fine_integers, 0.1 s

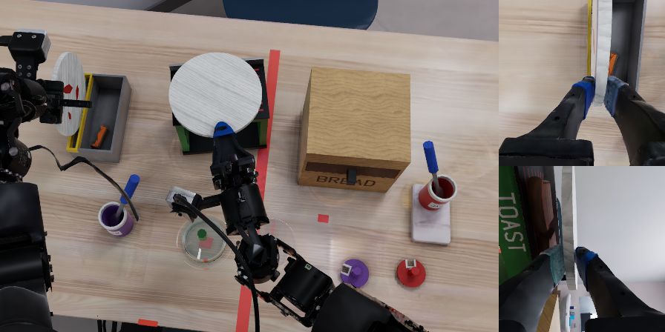R 363 69 192, 93 37 0, 0 1 100, 7. L 392 335 151, 42 2 -91, 4 -100 0, 7. Camera 54 -10 899, 34 4 -94, 12 -99 0
36317,6944,19207,9972,14903,14776,724,39238,33548,15103,-30600,-697,-6784,733

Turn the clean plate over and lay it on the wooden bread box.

36315,6764,19724,9991,14815,14786,0,39238,33555,15105,-30610,-711,-6769,0
